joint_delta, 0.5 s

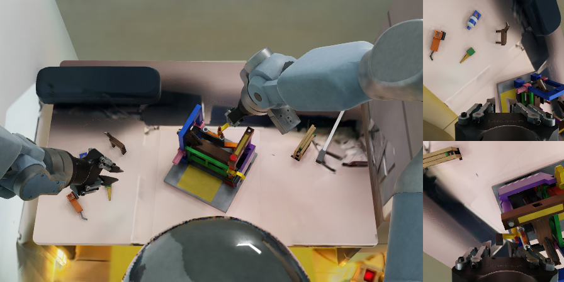R joints 45 73 -121 80 -51 19 -3, 584 -111 115, 28 19 -94, -56 83 0, 29. L joints -66 -72 149 -108 150 14 13, 447 155 174, 25 -44 -86, 64 -59 48, 21. Camera 5 8 1215, 43 -5 -90, -11 -99 0

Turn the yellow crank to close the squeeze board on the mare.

R470498521475483506496501 L500500500500500500500501
